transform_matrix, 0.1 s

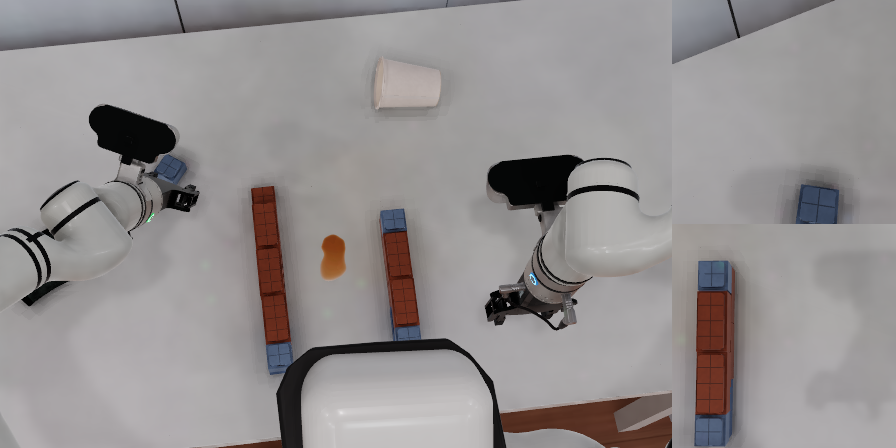R 231 -207 153, 0 0 -100, 1 -100 0, 46. L 483 197 57, 47 -15 -87, -44 -89 -9, 47. Camera -11 40 1162, 35 -5 -94, -13 -99 0
right matrix: 1.000 0.005 0.000 0.231 0.005 -1.000 0.001 -0.207 0.000 -0.001 -1.000 0.153; gripper: 0.046
left matrix: 0.765 -0.439 0.472 0.483 -0.422 -0.895 -0.148 0.197 0.487 -0.086 -0.869 0.057; gripper: 0.047

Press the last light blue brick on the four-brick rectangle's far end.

right gripper: 0.047
left matrix: 0.726 -0.488 0.485 0.486 -0.469 -0.867 -0.171 0.206 0.504 -0.104 -0.858 0.055
